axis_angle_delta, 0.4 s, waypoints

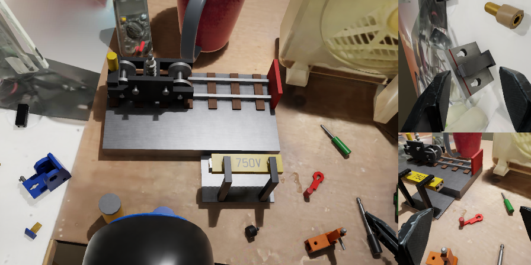R 163 -358 158, 86 46 -25, 45 -89 -7, 82. L 248 360 95, 73 -10 -68, -67 8 -74, 42. Camera -3 -2 716, 46 -10 -88, -5 -99 9

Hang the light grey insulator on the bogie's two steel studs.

left position: 0.4 -0.5 -0.2; rotation: 0.96 -0.03 -0.28 28.1; gripper: 4.2
